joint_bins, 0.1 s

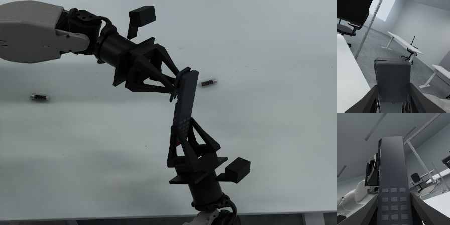R joints -11 -12 18 70 -54 -10 77, 562 -23 185, 16 84 52, 87 13 -48, 38. L joints 17 39 -37 -96 67 11 36, 577 34 250, 36 -93 8, -83 -27 48, 37. Camera 404 -213 805, 22 34 -91, 83 -55 0

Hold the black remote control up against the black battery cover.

128 129 128 128 127 128 128 0 128 127 128 128 128 128 128 88
